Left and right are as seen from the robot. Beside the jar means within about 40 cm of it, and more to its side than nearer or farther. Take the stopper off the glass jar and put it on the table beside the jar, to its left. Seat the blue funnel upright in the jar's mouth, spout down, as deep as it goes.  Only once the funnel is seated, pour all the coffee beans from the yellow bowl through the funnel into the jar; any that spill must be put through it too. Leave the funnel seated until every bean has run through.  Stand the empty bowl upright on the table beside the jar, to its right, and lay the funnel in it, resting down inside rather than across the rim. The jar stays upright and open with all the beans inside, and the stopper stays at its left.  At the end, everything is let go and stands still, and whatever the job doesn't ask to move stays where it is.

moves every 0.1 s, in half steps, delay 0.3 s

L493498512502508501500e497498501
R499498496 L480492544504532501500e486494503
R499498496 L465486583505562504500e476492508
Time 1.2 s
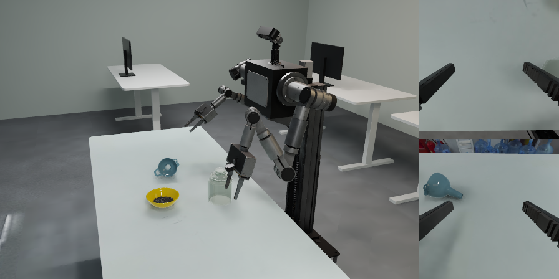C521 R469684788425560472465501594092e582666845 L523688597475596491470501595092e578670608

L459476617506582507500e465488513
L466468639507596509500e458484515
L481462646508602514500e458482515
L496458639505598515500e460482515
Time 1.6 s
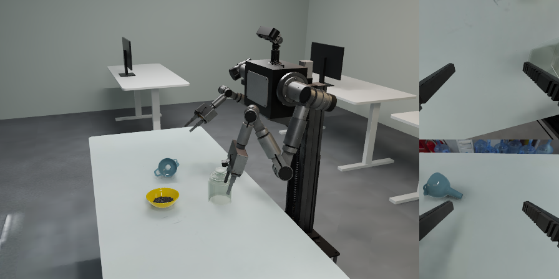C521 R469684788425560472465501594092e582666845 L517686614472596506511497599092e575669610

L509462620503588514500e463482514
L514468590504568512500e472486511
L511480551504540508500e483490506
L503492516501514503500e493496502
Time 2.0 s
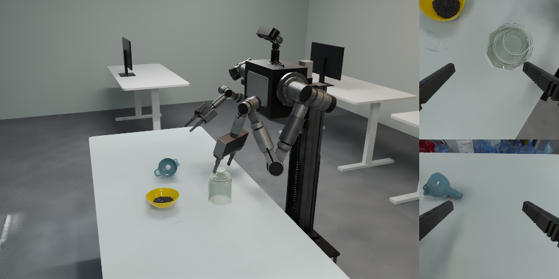C521 R469684788425560472465501594092e582666845 L515678644476592531576497565092e568666613

hold
L499498496
L499498496
hold
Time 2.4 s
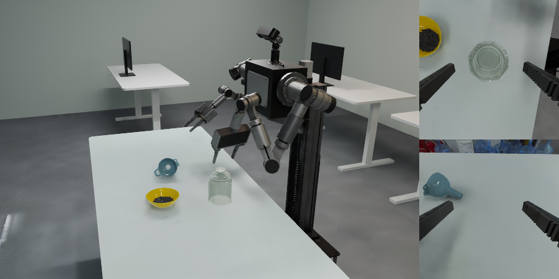C521 R469684788425560472465501594092e582666845 L517675651479590537586499551092e565665614

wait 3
L499508502
L498516506
L498522506
L498524506
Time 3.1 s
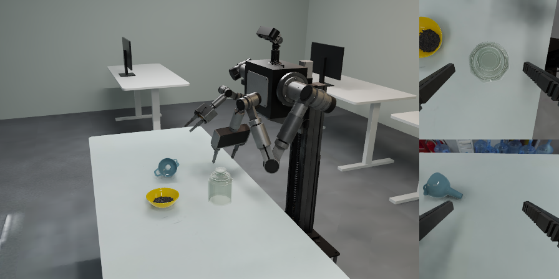C521 R469684788425560472465501594092e582666845 L516675651479590537586499550092e566665614

L497526508
L495526507
L496526505
L498526506
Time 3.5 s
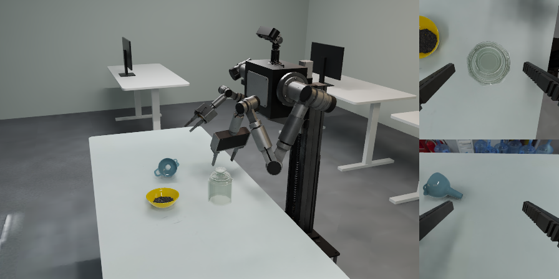C521 R469684788425560472465501594092e582666845 L516681653479590538587499550092e569668615

L497526508500500500493
L497526508500500500493
L497524508500500500483
L495522509500500500483
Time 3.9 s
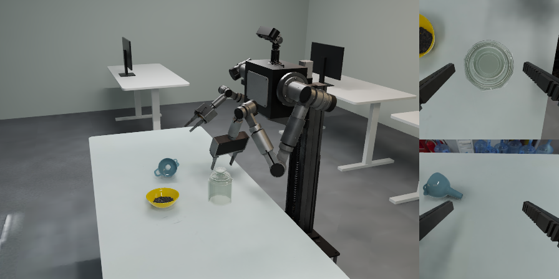C521 R469684788425560472465501594092e582666845 L515686655479590538587499550088e573670615

L496514505500500500491
L499510504
L498512506
L499508504498500499491
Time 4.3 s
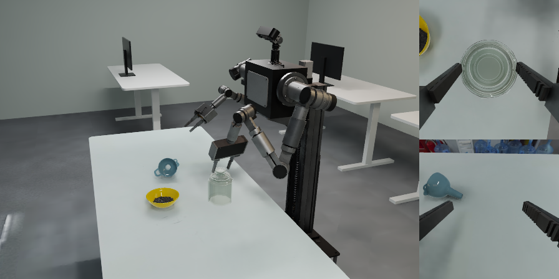C521 R469684788425560472465501594092e582666845 L514690656479590538587499550071e575671616

L500502500498500499491
L500500500500500500483
L500500500500500500483
L500500500500500500483
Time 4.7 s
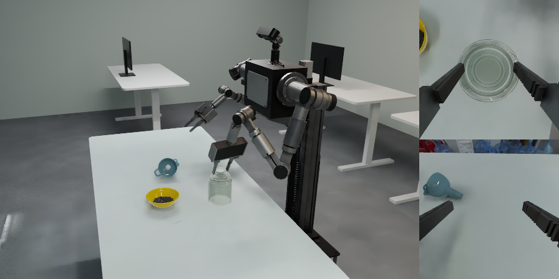C521 R469684788425560472465501594092e582666845 L514692657479590537587500550063e576672616

L500500500500500500483
L500500500500500500491
L500500500500500500491
L500492500500500500491
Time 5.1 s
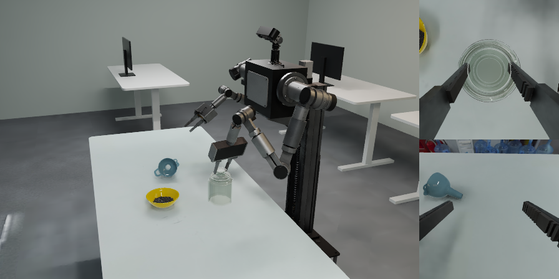C521 R469684788425560472465501594092e582666845 L514692657479590537587500550051e575672616

L500484500
L500480500
L500478500
L498476499
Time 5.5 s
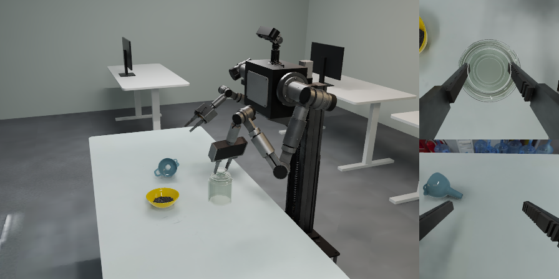C521 R469684788425560472465501594092e582666845 L514691656480591536587500550051e574671616

L497476501
L499478502
L500480500
L500490500
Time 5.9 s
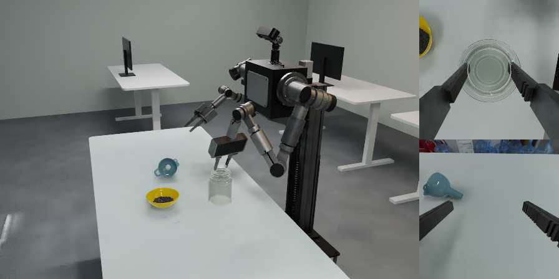C521 R469684788425560472465501594092e582666845 L514686656479591537587500550051e571669616

hold
hold
hold
L491498497502494501490e501502503
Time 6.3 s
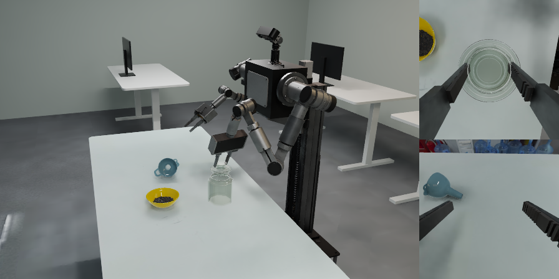C521 R469684788425560472465501594092e582666845 L514683656479591537587500550051e569668617

L467496486505480504490e503504510
L441494470511462506490e505508521
L419496447514448509490e508512531
L413502419514436509490e510514538
L417514389514426507490e512514543
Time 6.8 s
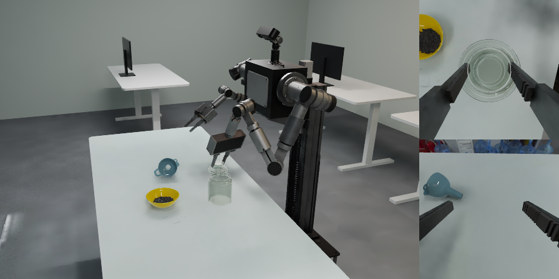C521 R469684788425560472465501594092e582666845 L507682653471589536578500563051e570669619

L434530365511420504490e514512548
L464548348509418499490e513512552
L497564339507420494490e514510554
L531578345502424490490e515508552
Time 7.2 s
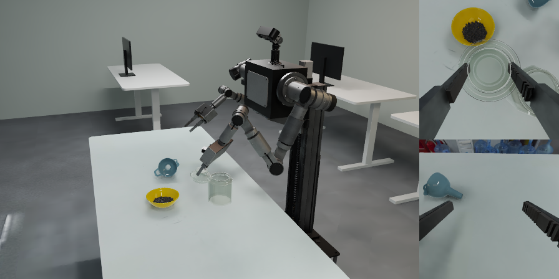C521 R469684788425560472465501594092e582666845 L489685629449583522533495594051e572672628

L559584362498432487490e516506550
L578582386497442484490e513504545
L580572414495454483490e512502538
L566554441497468486490e507500528
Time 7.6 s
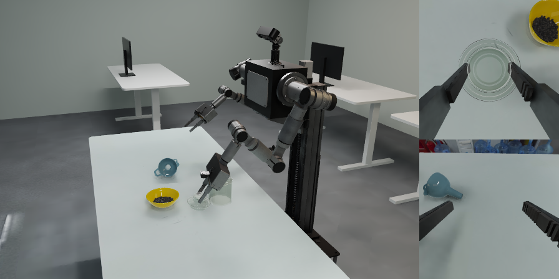C521 R469684788425560472465501594092e582666845 L495702595451587493476494597051e575673638

L541532468499482491490e503500514
L515510488499494497490e502500505
hold
hold
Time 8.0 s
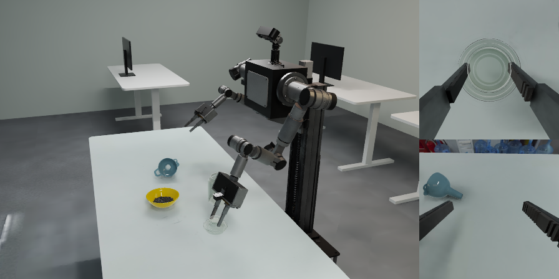C521 R469684788425560472465501594092e582666845 L509714581464591480451500587051e577674645

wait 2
L500508500
L500514500
L500518500
L500520500
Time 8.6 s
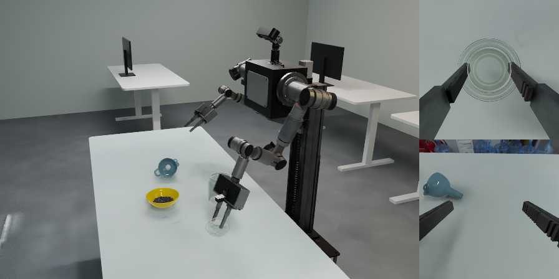C521 R469684788425560472465501594092e582666845 L508714581463591479451500587051e578674645

L500518500
L502516501
L502512501
L500508500
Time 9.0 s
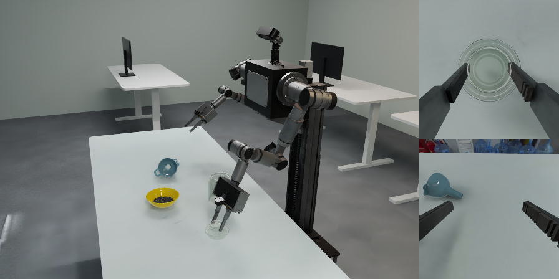C521 R469684788425560472465501594092e582666845 L508718581463591479451500587051e579674646

L500504500500500500521
L500502500500500500521
L500500500500500500513
hold
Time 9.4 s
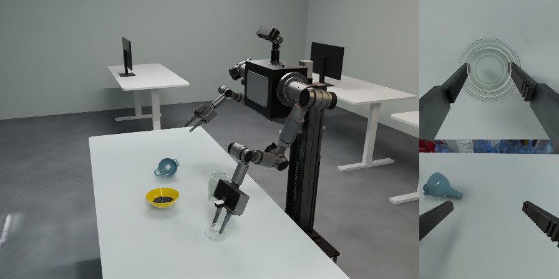C521 R469684788425560472465501594092e582666845 L509720581463591479451500587064e580675646

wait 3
L500492500500500500506
L502484501500500500506
L502478501500500500508
L502476501500500500506
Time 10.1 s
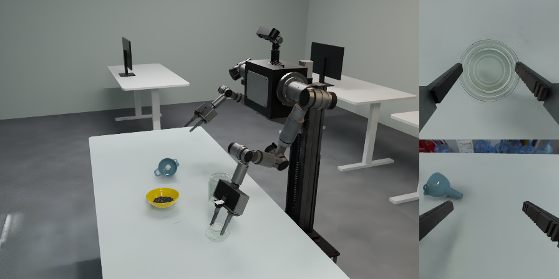C521 R469684788425560472465501594092e582666845 L509719581463591479451500587075e579675646

L502474501500500500508
L501474503500500500506
L501478503500500500506
L502482501
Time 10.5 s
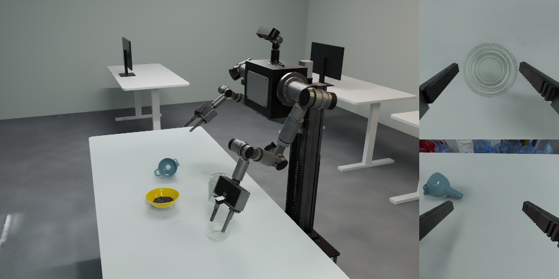C521 R469684788425560472465501594092e582666845 L509714581463591479451500587086e578674646

L502490501
hold
hold
hold
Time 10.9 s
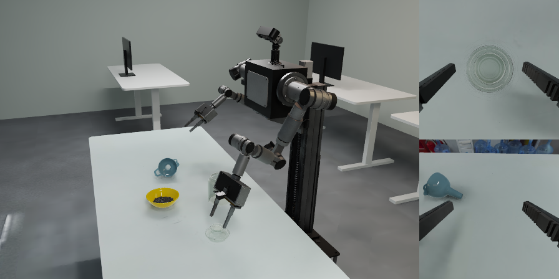C521 R469684788425560472465501594092e582666845 L509710581463591479450500587090e576673645

L483498506501504503500e498500499
L435494532502510511500e492498497
L379486569507516522500e491496497
L337478613517524530500e484494492
L314468660523528536500e480492491
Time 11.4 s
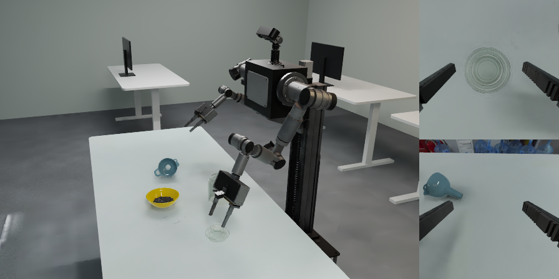C521 R469684788425560472465501594092e582666845 L503710584459589481454497589090e575673645

L316462707531530537500e479492492
L339460748544532531500e476488491
L378462770551530523500e474486490
L418466777555526514500e475488493
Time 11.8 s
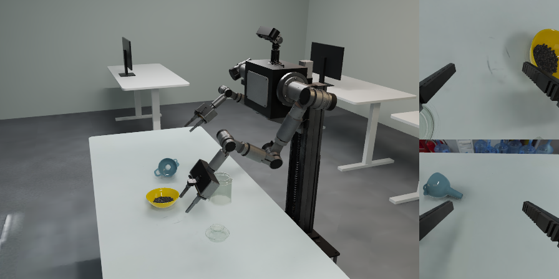C521 R469684788425560472465501594092e582666845 L460703626434574513480466592090e571671643

L459476764556520504500e477486494
L492492736553516494500e479488494
L514504699548512486500e478486496
L524512656541506481500e480488497
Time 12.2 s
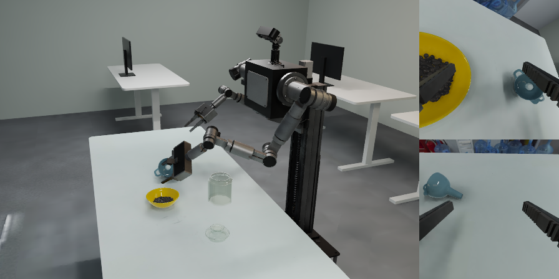C521 R469684788425560472465501594092e582666845 L445696679433557548497433575091e566668642

L524516615530502481500e484490498
L521518576521500484500e488492498
L513512541512500491500e494496498
L504504512e498498499
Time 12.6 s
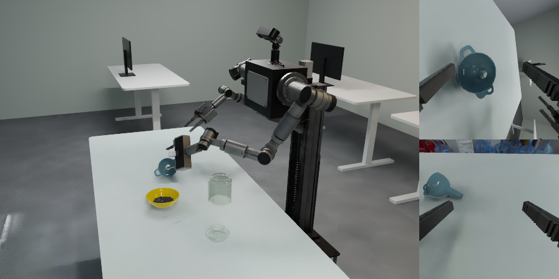C521 R469684788425560472465501594092e582666845 L449699715443546568491414550091e562666641

hold
hold
hold
hold
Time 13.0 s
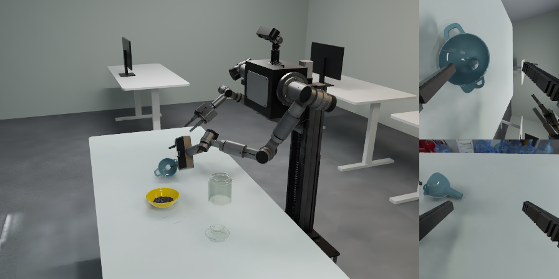C521 R469684788425560472465501594092e582666845 L451700720445545571488412546091e561665641

L495502507501498498479
L490506511503498499479
L488508515503498499468
L485508518503498499476
L484506520502500501479
L485506518500500500488
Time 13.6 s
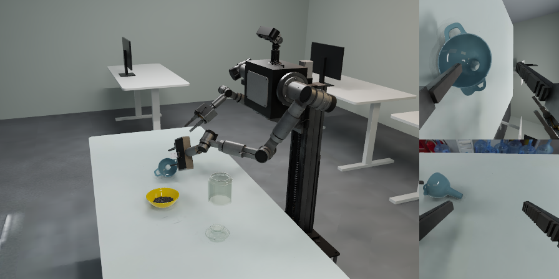C521 R469684788425560472465501594092e582666845 L449703722445545570485412545058e559663643

L487508519500500500487
L487508517500500500491
L492504510
L492502510500500500487
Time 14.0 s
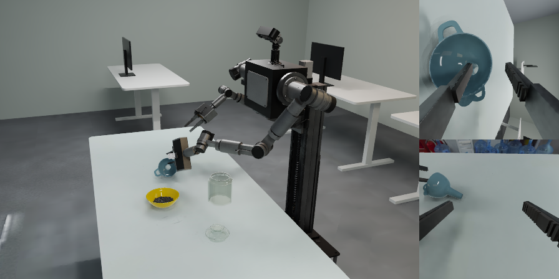C521 R469684788425560472465501594092e582666845 L446705725445545570485412545039e556660646

L489506513500500500487
L490504511502500501494
L492502510
L492504510
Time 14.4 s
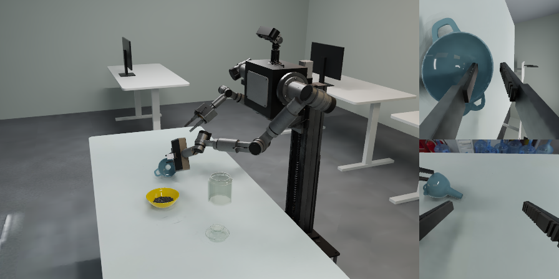C521 R469684788425560472465501594092e582666845 L444706728445545570485412545025e553657648

L495500507
L497498501500498500475
L500500500500500500475
L502500501500500500486
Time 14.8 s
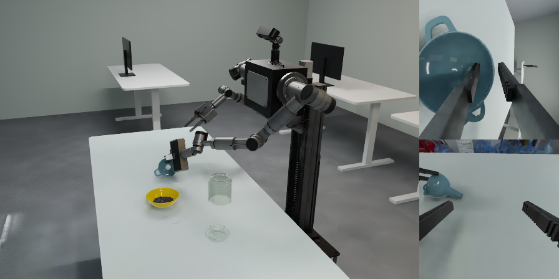C521 R469684788425560472465501594092e582666845 L443707729444545570485412544019e551654650

hold
Le496496494
Le494496493
L498492499
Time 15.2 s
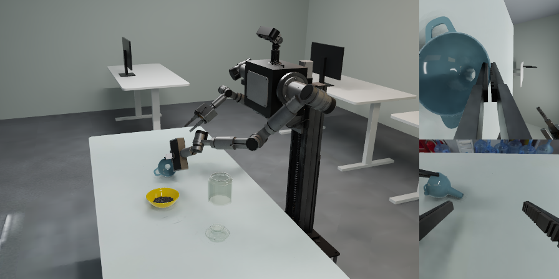C521 R469684788425560472465501594092e582666845 L443706730444544570485411544003e551654650

L500482500
L500478500
L502478501
L501478503
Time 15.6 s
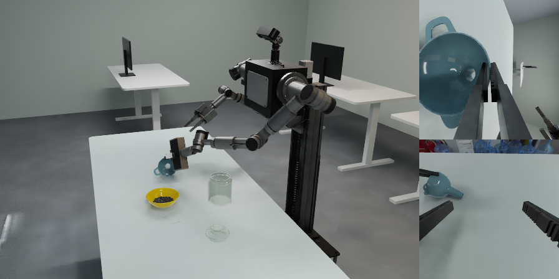C521 R469684788425560472465501594092e582666845 L442703730444544570485411544003e551654649

L502482501
L502490501
hold
L503500503
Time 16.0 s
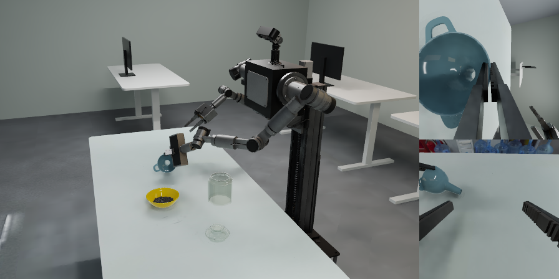C521 R469684788425560472465501594092e582666845 L442699730444544570485411544003e551655648

hold
hold
hold
hold
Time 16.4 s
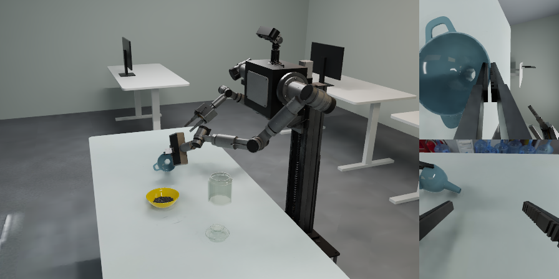C521 R469684788425560472465501594092e582666845 L443699730444544570485411544003e551655648

hold
hold
L501498496497502501497e499500497
L503494486496506505497e498502487
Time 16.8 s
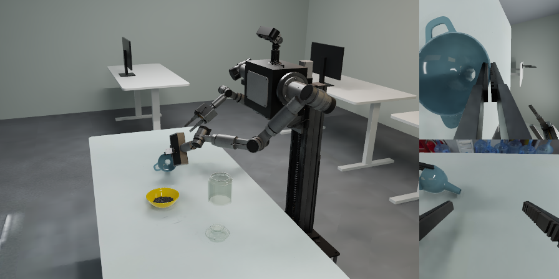C521 R469684788425560472465501594092e582666845 L443699730444544570486412544003e552656647

L506486472493510508497e501506475
L511478459489516513497e502508465
L519470449485522518497e505510453
L527464438482526521497e508510443
L538456431480532527497e511510436
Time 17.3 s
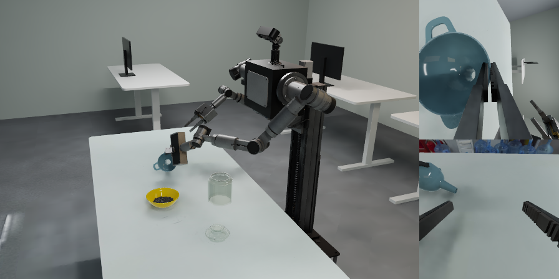C521 R469684788425560472465501594092e582666845 L445695724448545573498414551003e552657641

L551450425476536530497e513508428
L568446420475540533497e516504421
L583444418471546538497e519502418
L597448414468550541497e521496418
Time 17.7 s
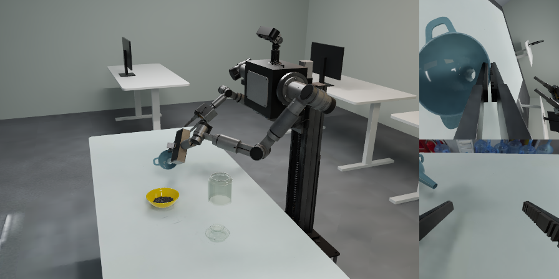C521 R469684788425560472465501594092e582666845 L453686711456547577525424560003e554659629

L610452415466554541497e524492417
L621460414463556542497e527488420
L626468412463556542497e531486422
L629478411462556539497e531482426
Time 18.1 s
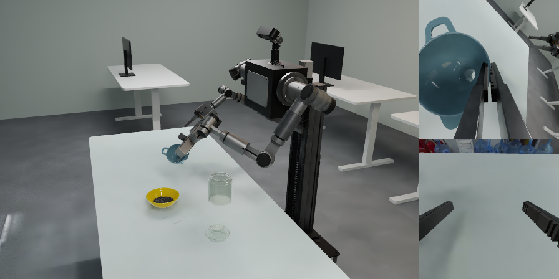C521 R469684788425560472465501594092e582666845 L478673691473555579574459554003e560658609

L626486412463556538497e531480433
L618494416465554532497e529478438
L606500420467548526497e526478448
L590502429468542522497e524480458
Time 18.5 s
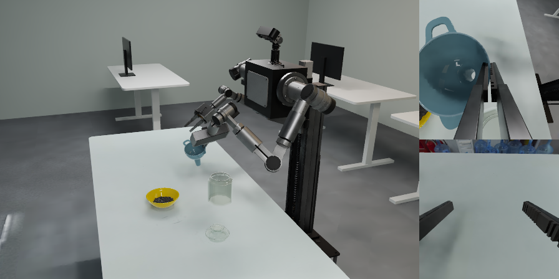C521 R469684788425560472465501594092e582666845 L502668674485568572596494526003e565655596

L573504440475534516497e519482466
L553504455481526510497e516486474
L529502474489514507497e507492486
L510500491497504503497e504498495
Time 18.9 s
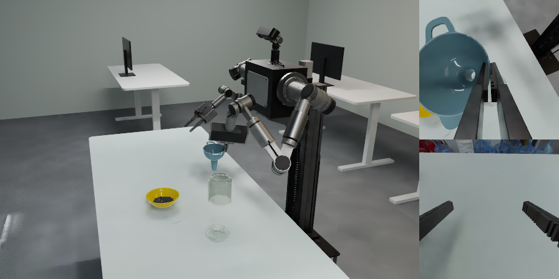C521 R469684788425560472465501594092e582666845 L522668659494581558599513492003e570651586

hold
hold
hold
hold
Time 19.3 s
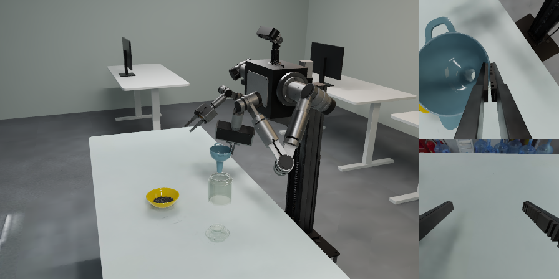C521 R469684788425560472465501594092e582666845 L526668655494584554598516486003e572650584

L500508500
L500518500
L500524500
L500526500
L500526500
L500526500
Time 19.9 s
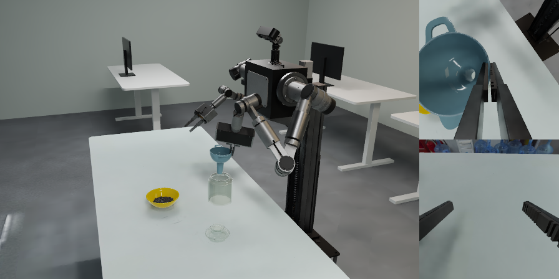C521 R469684788425560472465501594092e582666845 L526672655495584554598516485003e574652584

L500526500
L502528501
L502528501
L500526500
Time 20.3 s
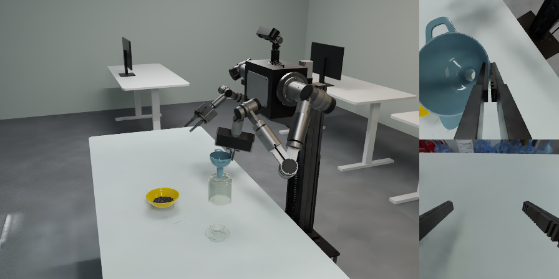C521 R469684788425560472465501594092e582666845 L526677655495584554598516485003e577655585

L500526500
L500528500
L500528500
L500526500
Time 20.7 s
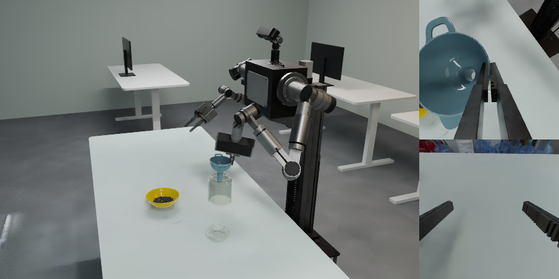C521 R469684788425560472465501594092e582666845 L526683655495584554598516485003e580657586

L500524500
L500522500
L502518501
L502512501
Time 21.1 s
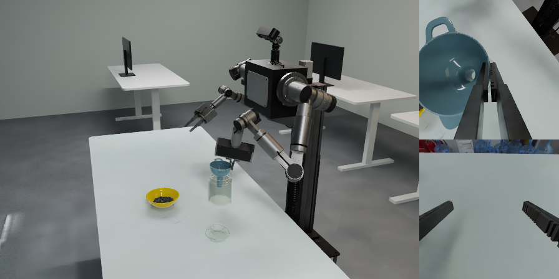C521 R469684788425560472465501594092e582666845 L526689655495584554598516485003e583660587

L500506500502500501517
L500502500502500501517
L500500500500500500510
hold
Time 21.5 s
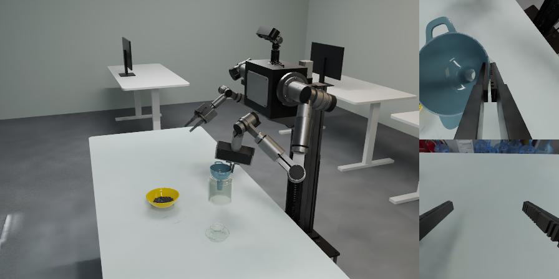C521 R469684788425560472465501594092e582666845 L526691655494583555598516485008e585661587

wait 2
L499494496500500500507
L502486490500500500507
L500482487500500500507
L500480487500500500505
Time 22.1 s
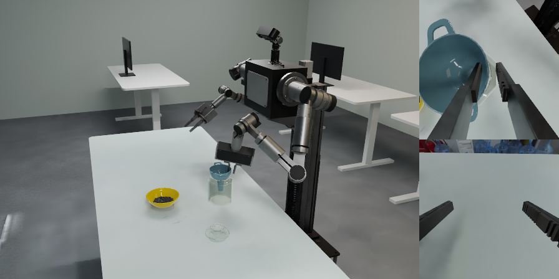C521 R469684788425560472465501594092e582666845 L526691655494583555598516485024e585660586

L501478485500500500505
L501478485
L501480485500500500524
L501478485500500500523
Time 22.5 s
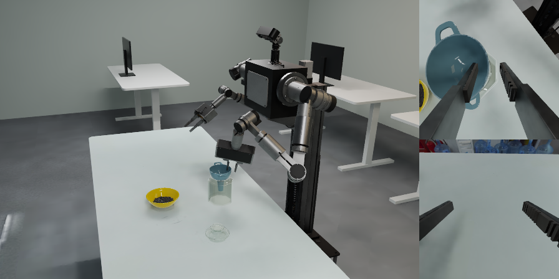C521 R469684788425560472465501594092e582666845 L527686652495583555598516485032e584658584

L502480488500500500527
L502484488500500500515
L500492494500500500506
hold
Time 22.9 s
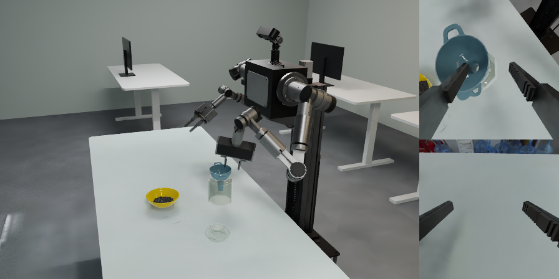C521 R469684788425560472465501594092e582666845 L527682649495583555598516485063e583656582

hold
hold
L481498499502492501500e493502506
L430492498508472501500e486512520
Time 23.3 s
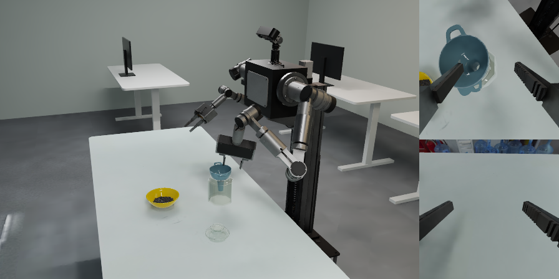C521 R469684788425560472465501594092e582666845 L526681648494583555598516486069e582656583

L372486489519446501500e477524540
L329482473528424500500e471534562
L308488453536408494500e465538579
L311506435545402487500e462536593
L334534424550402480500e461532601
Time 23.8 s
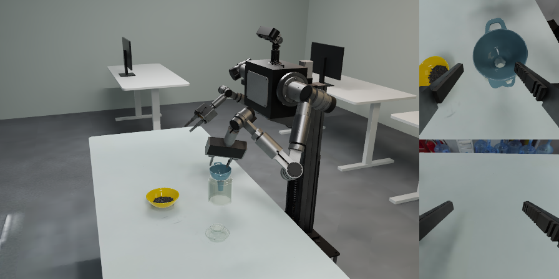C521 R469684788425560472465501594092e582666845 L501679645472576559595515526069e579660591

L367566428551406472500e463524606
L404596443550418467500e468516605
L438610471546430468500e472508599
L467608497539444470500e481504587
